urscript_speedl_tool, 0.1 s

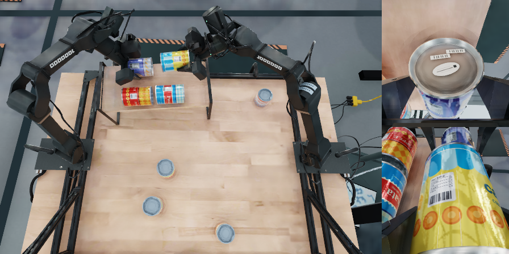R -33 681 485, -86 51 -9, -9 1 100, 67. L -191 726 483, 49 87 4, -8 0 100, 78. Camera 899, 1 95 33, 100 -1 0

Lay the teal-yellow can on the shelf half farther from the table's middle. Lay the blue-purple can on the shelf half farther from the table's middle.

speedl(in_tool([-0.053, 0.012, 0.077, -0.06, 0.07, 0.02]), a=5) # right
rq_move(127) # right
speedl(in_tool([0.000, 0.000, 0.000, 0.04, 0.03, -0.02]), a=5) # left
rq_move(0) # left
